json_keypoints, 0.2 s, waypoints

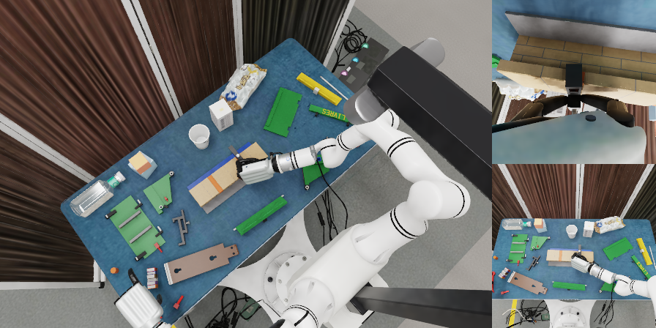R 455 -43 72, 77 -12 -63, 3 99 -16, 15, tips -10 81 127, -8 120 133, -15 88 81, -33 87 76, -52 92 73. L 321 432 187, 53 -15 -84, 85 10 52, 103, tips -8 39 137, -9 158 146, 6 89 89, 23 90 84, 42 97 82. Camera 139 207 1201, 26 -21 -94, -64 -77 0
{"right": {"points": [363.4, -28.3, 147.6, 454.9, -60.0, 74.7, 455.8, -25.6, 69.2], "thumb": [-9.6, 80.6, 127.1], "index": [-8.1, 119.9, 133.0], "middle": [-15.0, 88.0, 80.7], "ring": [-32.9, 87.4, 75.9], "little": [-51.9, 92.2, 72.7]}, "left": {"points": [257.7, 449.9, 287.2, 373.1, 438.4, 218.4, 268.4, 426.2, 154.9], "thumb": [-8.1, 39.3, 136.7], "index": [-9.5, 157.7, 145.7], "middle": [5.6, 89.0, 88.8], "ring": [23.4, 90.3, 84.2], "little": [41.9, 97.1, 81.7]}}

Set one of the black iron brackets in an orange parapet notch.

{"right": {"points": [363.4, -29.0, 144.1, 454.8, -53.6, 69.7, 455.3, -33.9, 66.4], "thumb": [-9.6, 80.5, 127.2], "index": [-8.1, 120.5, 133.2]}}
